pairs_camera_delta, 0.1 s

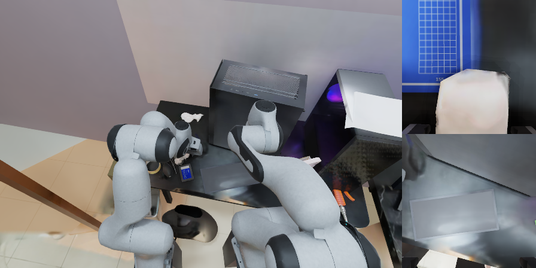R 216 61 985, -1 56 83, 100 -4 4, 78. L -92 117 1306, 0 57 82, 98 15 -10, 63. Camera 1159, -1 -56 -83

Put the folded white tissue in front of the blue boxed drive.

L: position x=+1 y=+0 z=+1 rotation rx=+0.2 ry=+0.3 rz=-0.2 grip=-38
